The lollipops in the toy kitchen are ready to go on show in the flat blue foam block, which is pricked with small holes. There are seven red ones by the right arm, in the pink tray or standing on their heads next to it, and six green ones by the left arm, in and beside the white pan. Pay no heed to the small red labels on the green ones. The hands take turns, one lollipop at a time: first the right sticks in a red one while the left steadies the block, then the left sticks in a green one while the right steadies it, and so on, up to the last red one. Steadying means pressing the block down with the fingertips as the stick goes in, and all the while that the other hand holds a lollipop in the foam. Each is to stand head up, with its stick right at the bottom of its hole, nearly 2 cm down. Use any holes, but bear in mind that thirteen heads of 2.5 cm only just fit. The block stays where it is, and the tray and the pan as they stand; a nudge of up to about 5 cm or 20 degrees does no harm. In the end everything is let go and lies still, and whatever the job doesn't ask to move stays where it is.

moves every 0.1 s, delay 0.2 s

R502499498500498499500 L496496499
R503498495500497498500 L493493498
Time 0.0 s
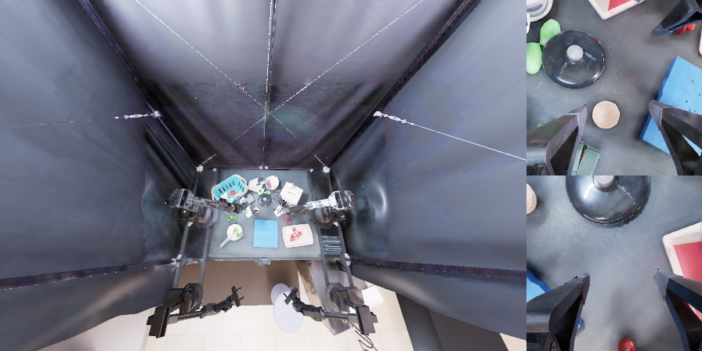C564 R535795325469589533575502566062 L494783322569569522546482413062

R507495489501493496500 L482490493500500502500
R509492483501489494500 L473489488501501503500
R511489479501486494500 L466492483500502506500
R511487478500486494500 L463496480500503508500
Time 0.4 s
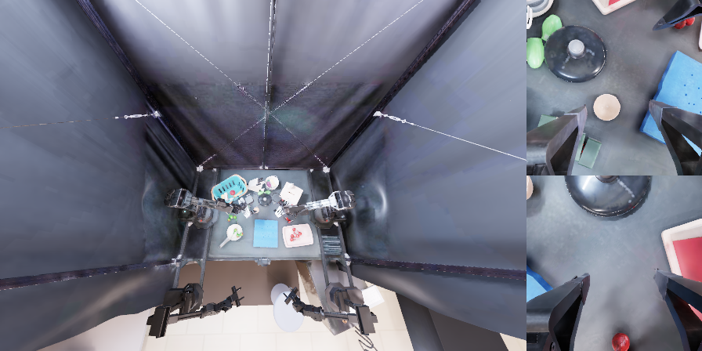C564 R537795323473591531569496572062 L488781319567571522545485412062

R510488480500487495500 L466498482500502507500
R510488481499488495500 L465501482500503508500
R510488481499487495500 L464502482500504509500
R508488482499488495500 L466503483500504510500
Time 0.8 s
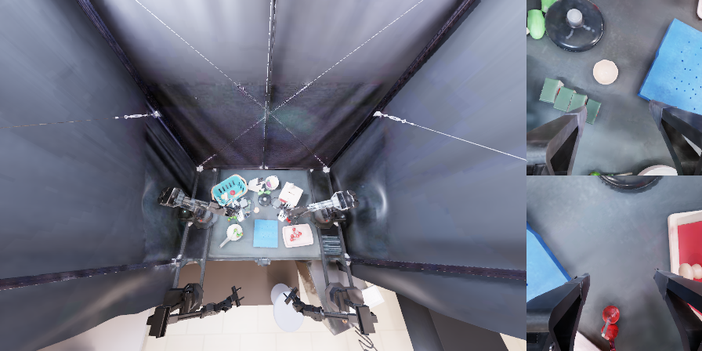C564 R542793316476593527555490583062 L476780312560577520543489410062

R508487480499487495500 L466503482499505511500
R507486480498486496500 L464504482499506512500
R505486481498487497500 L467504483499506510500
R506486480497486496500 L466505483499507512500
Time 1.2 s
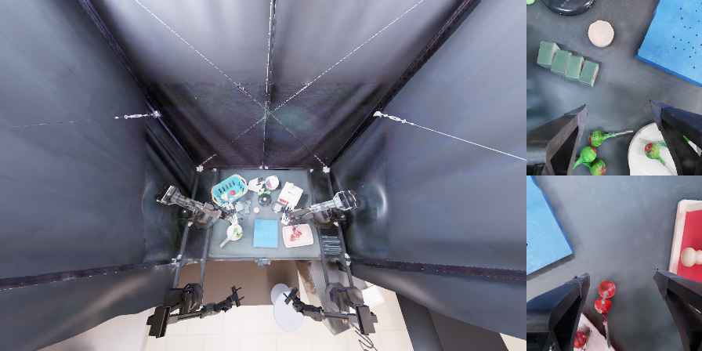C564 R547791309482596522537486592062 L463782305550585515537494407062

R508485478497485495500 L465504481499508513500
R505486482498488497500 L472503486499506511500
R506486480497487497500 L474503486499506510500
R508485478496484496500 L474503486499507511500
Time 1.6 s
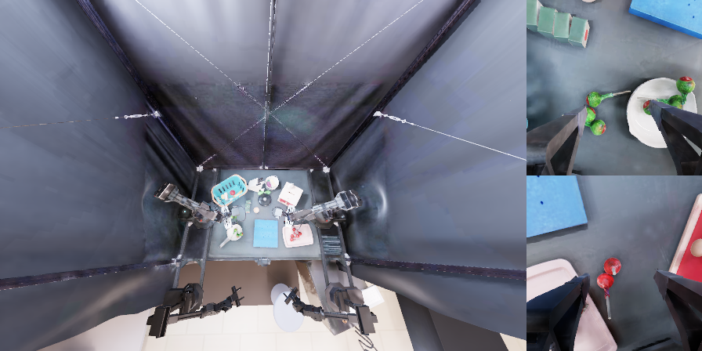C564 R551789304486597518521485597062 L453783299540591510529497404062

R510484474495481495500 L476502487500507511500
R511485473495480494500 L480502489500506510500
R510485474495480494500 L489500493500503506500
R509485476495482495500 L495498494499501503500
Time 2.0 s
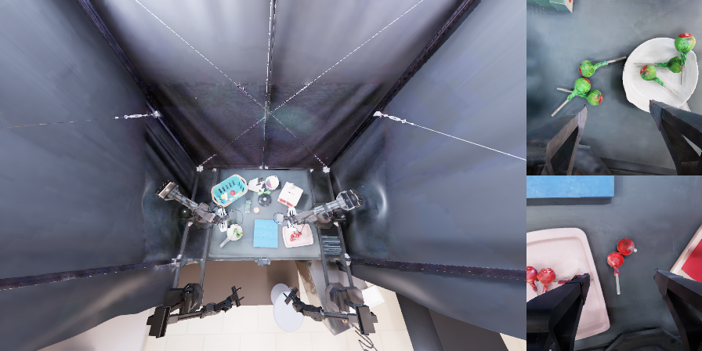C564 R556786297492599511498489599062 L444785295528596507521501402062

R506487483496488497500 L499497496
R504488485496490498500 L501497497
R503489486496491498500 L503496498
R502490487496491499500 L503496498
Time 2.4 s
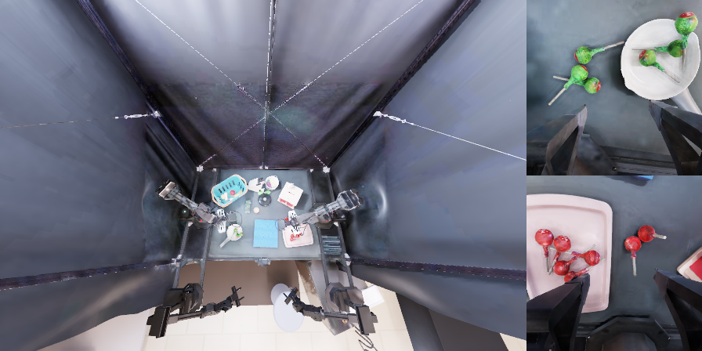C564 R559784291499600506479493597062 L442785294525597506520501402062

R501491489497494500500 L503496498
R501492490497494500500 L503496498
R501491490497494500500 L504496498
R501491490497494500500 L504496498
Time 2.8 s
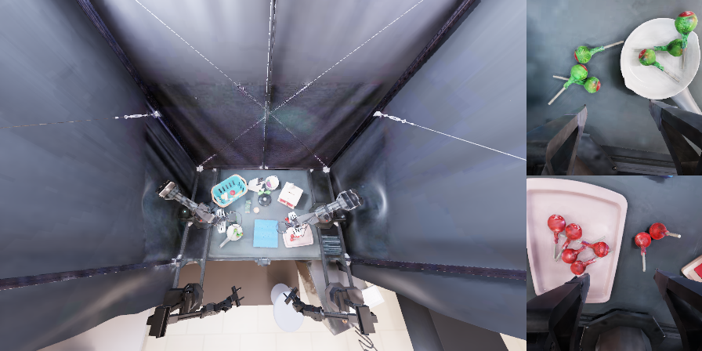C564 R561783288502600503469497595062 L442785294525597506520501402062

R500491491497495500500 L503496498
R499492492498496500500 L503496498
R497492494498498501500 L504496498
R497494495 L504496498
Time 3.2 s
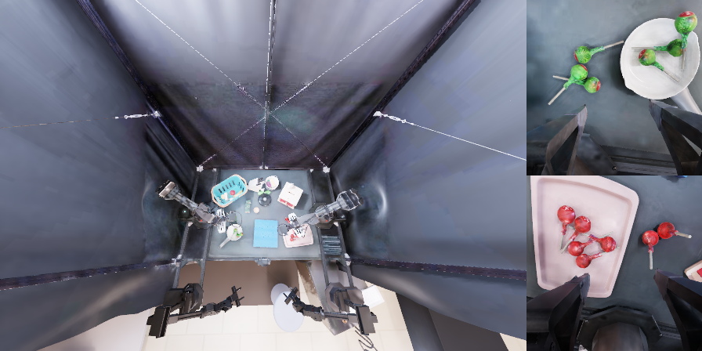C564 R562782286504600502464500593062 L442785294525597506520501402062

R497495496 L503496498
R497495497 L503497498
R497495497 L504496498
R497495497 L503496498
R497495497 L503497498
R497495497 L504496498
R497496497 L504496498
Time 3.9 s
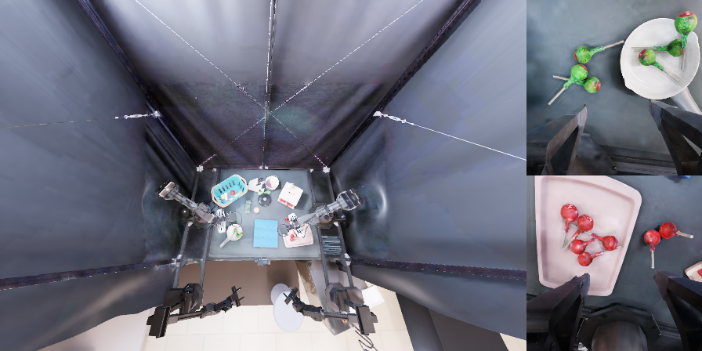C564 R562782286504600501463500593062 L442785294525597506520501402062

R498497498 L503497498
R499498499 L503497498
L504496498
L503496498
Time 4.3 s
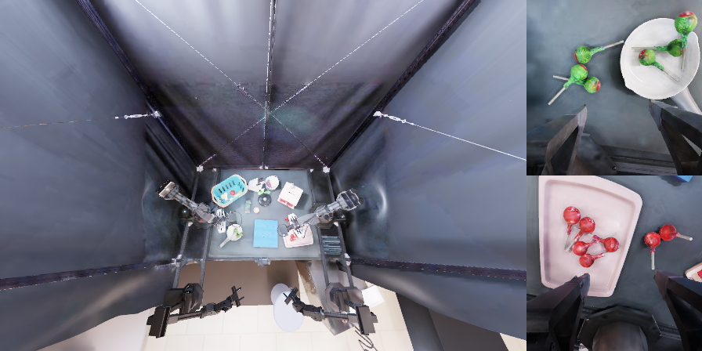C564 R562781285503600501463500593062 L442785294525597506520501402062

L503497498
L503496498
L504496498
L504496498
L503497498
L503497498
L503497499
L504496498
L503496498
L503497498
L504496498
L504496498
R500501501500502500500 L507498497499501499469
R500501502500503500500 L511499495498502497469
R500502505500508500500 L521502492495505493481
R499503508500512500500 L529506490493506491500
R499505511500516500488 L535510489493507489500
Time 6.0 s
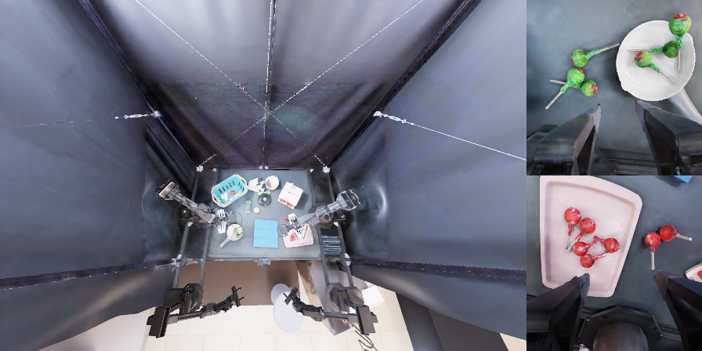C564 R562780285503600500465500594062 L445785292529596502516497401032

R500507513500518500488 L538513488494508488500
R501507511500515499492 L531511490495507490500
R501507511500515499500 L531510490496507489500
R501507512501516499500 L534512489496509488500
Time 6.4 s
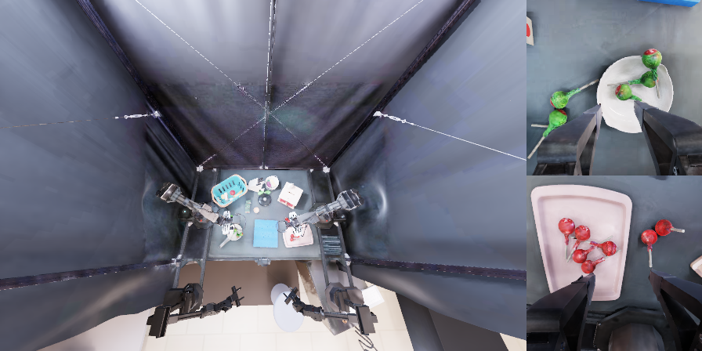C564 R561781288502600500483500598051 L457788288541591491504489401032

R501507512501514499500 L531510490497508489500
R501507512501515499500 L532510491498507489500
R501507513500516499500 L535511490498507488500
R501507512500514499500 L532510491498506489500
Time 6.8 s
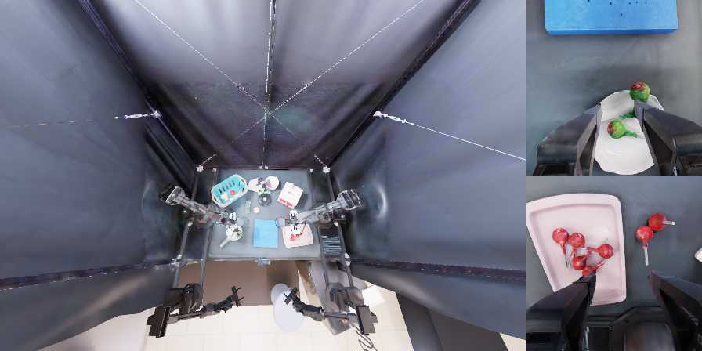C564 R560782290502600500499500600050 L467792284552584483491486401032

R501507513500515499500 L534509491499506487500
R501507513501517499500 L537510490500507486500
R501507512501515499500 L532507491500506487500
R501508512501515499500 L534506491501506486500
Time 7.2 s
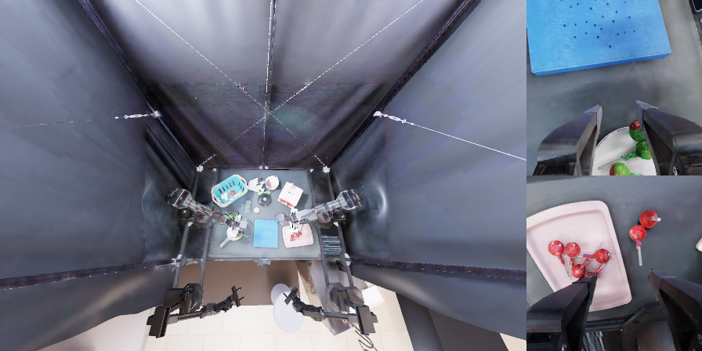C564 R560783293502600499517500599050 L478797280561576478479488403032

R502508512500515499500 L536505490502506485500
R502508512500514499500 L535504491501504486500
R502508511501513499500 L529504493500502488500
R502508510501511499500 L524504494500502490500
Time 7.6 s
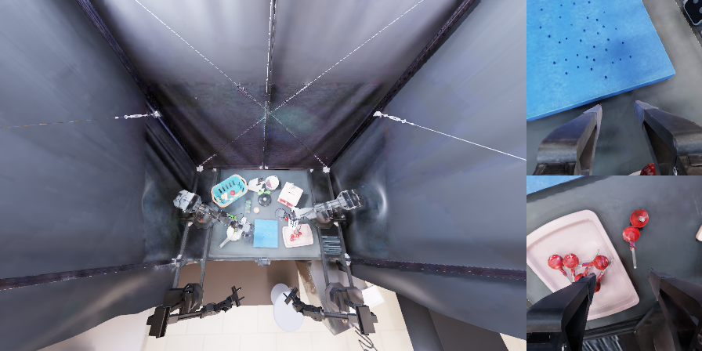C564 R559785296501600499533500595050 L487801277569567474468496405032

R502508509500510499500 L520503495500501491500
R502507509500509499500 L517501496500501492500
R502506507501506498500 L512499497500501494500
R503508506501506498500 L509499498499500496500
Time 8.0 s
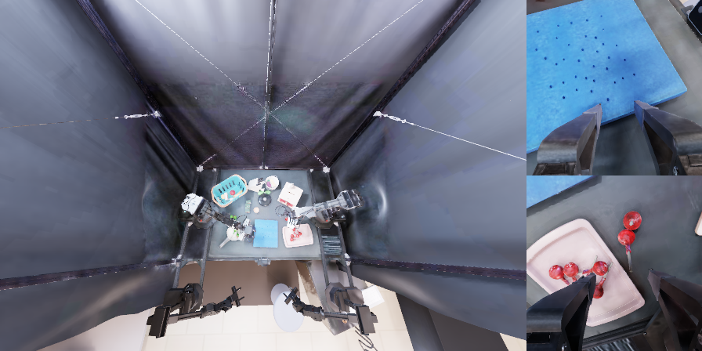C564 R559786298501600499543501590050 L493805275575561473465501406032

R503511507501506498500 L507500498
R503512507501506498500 L505501499
R503514506501504498500 L504502500
R503515505501503498500 L502504500
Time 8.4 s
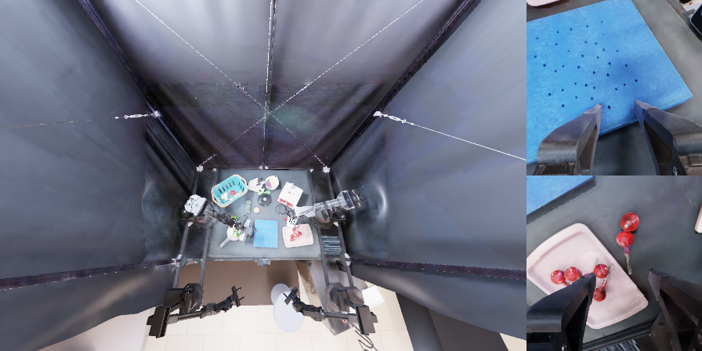C564 R559787298500600499547501588050 L495806275576559472465501406032

R503513505500502497500 L502504501
R504510505501502497500 L501505501
R504508505501502497500 L500505501
R504508504 L500504502
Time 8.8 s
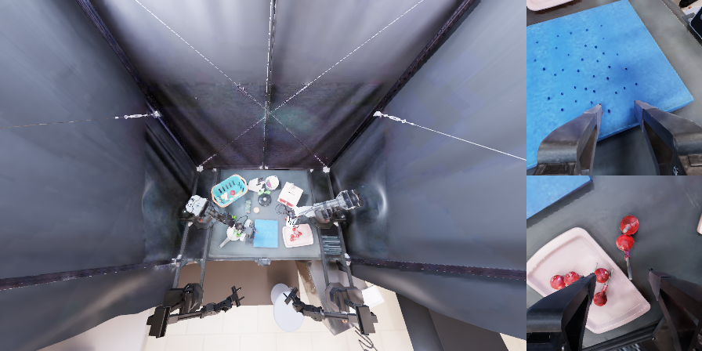C564 R559788298500600499549501587050 L496806274577557472465501406032

R504508504 L499504502
R504507504 L499504502
R504507504 L499504502
R504507504 L499504502
R504507504 L499504502
R504507504 L499504502
R504506503 L499504502
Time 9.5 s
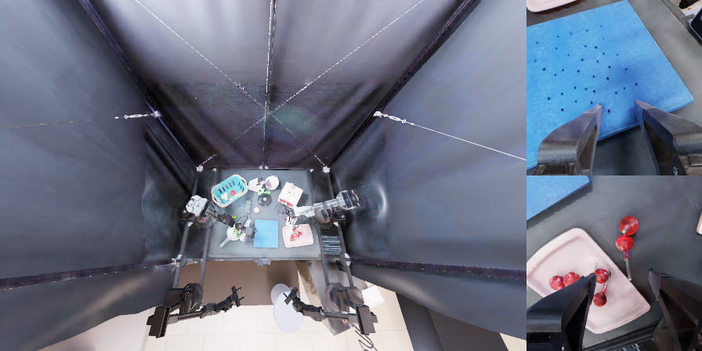C564 R559789298501600499549501587050 L496806274577557472465501406032

R502504503 L499504502
R501502501 L499504502
L499504502
L499504502
